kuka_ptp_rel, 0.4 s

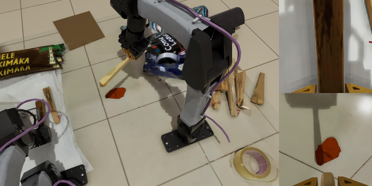R joints 18 98 95 -81 -4 78, 310 -136 189, 9 10 -99, -86 -50 -13, 12. L joints 11 47 18 -35 4 10, 190 274 32, 46 1 -89, 0 -100 -1, 20. Camera -133 -8 697, 48 -16 -86, -34 -94 -1

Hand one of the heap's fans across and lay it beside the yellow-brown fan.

R: GRIP(0.0)
L: PTP_REL {A1 -0.55, A2 0.78, A3 -1.79, A4 2.66, A5 -0.28, A6 -0.72}
L: GRIP(0.0)
